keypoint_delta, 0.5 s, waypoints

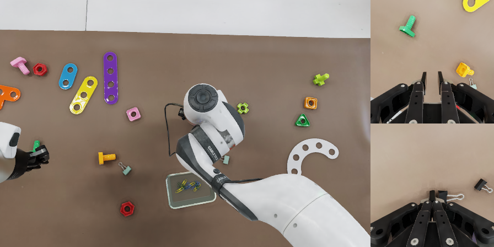R 62 868 143, 2 100 1, 94 -1 -33, 0. L -390 697 -7, 0 100 0, 85 0 52, 22. Camera 883, 3 99 15, 100 -3 0

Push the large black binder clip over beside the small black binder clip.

R552495471498500501494501492 L500500500496500498504500503
